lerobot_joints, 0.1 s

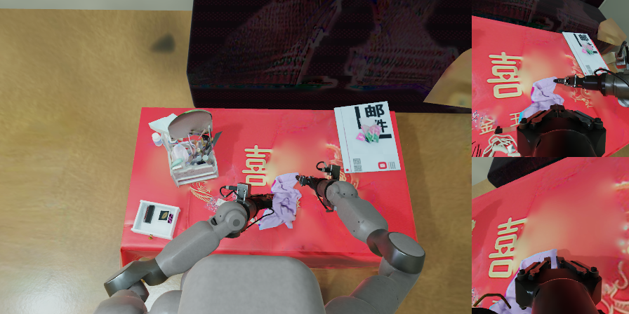R joints -22 50 -48 50 94 -18 -10, 578 -254 29, 49 40 -78, 5 -90 -43, 11. L joints 44 -76 23 -94 -73 32 -38, 452 -137 170, 47 -51 -72, -28 -86 43, 0. Camera 63 -20 1426, 39 2 -92, 3 -100 -1
{"right_j1.pos": -21.7, "right_j2.pos": 50.1, "right_j3.pos": -48.1, "right_j4.pos": 50.1, "right_j5.pos": 93.5, "right_j6.pos": -17.9, "right_j7.pos": -10.4, "right_grip.pos": 12, "left_j1.pos": 44.3, "left_j2.pos": -75.9, "left_j3.pos": 23.4, "left_j4.pos": -93.6, "left_j5.pos": -72.7, "left_j6.pos": 31.6, "left_j7.pos": -38.1, "left_grip.pos": 0}

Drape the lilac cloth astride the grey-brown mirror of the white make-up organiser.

{"right_j1.pos": -21.0, "right_j2.pos": 51.5, "right_j3.pos": -48.3, "right_j4.pos": 47.4, "right_j5.pos": 93.1, "right_j6.pos": -18.5, "right_j7.pos": -11.6, "right_grip.pos": 0, "left_j1.pos": 44.3, "left_j2.pos": -75.9, "left_j3.pos": 23.4, "left_j4.pos": -93.6, "left_j5.pos": -72.7, "left_j6.pos": 31.6, "left_j7.pos": -38.1, "left_grip.pos": 0}
